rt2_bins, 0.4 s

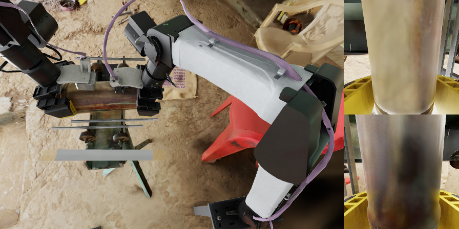R 352 -50 845, 12 31 -94, 99 -6 11, 85. L 361 136 856, -7 -26 -96, -100 5 5, 84. Camera 55 -50 1278, 46 -15 -88, -17 -98 8

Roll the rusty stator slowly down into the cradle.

0 126 128 125 128 128 128 138 127 128 124 128 128 128 137
